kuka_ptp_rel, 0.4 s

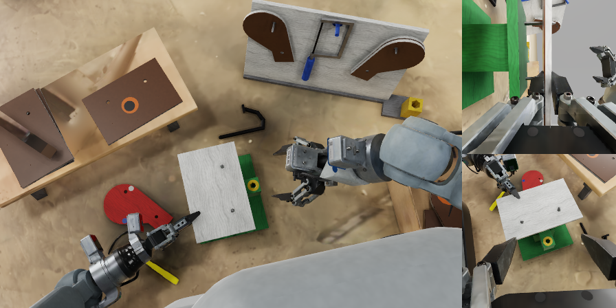R joints -65 27 -7 128 20 -36 -30, 263 -74 282, 17 59 -79, 96 -26 0, 80. L joints 57 -47 44 -57 -104 11 72, 236 96 148, 37 -93 1, 0 1 100, 8. Camera 112 45 1191, 22 -5 -97, -21 -98 0

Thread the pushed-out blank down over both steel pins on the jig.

R: GRIP(79.9)
L: PTP_REL {A1 -0.60, A2 -2.95, A3 0.45, A4 5.40, A5 0.78, A6 0.31, A7 2.44}
L: GRIP(0.0)
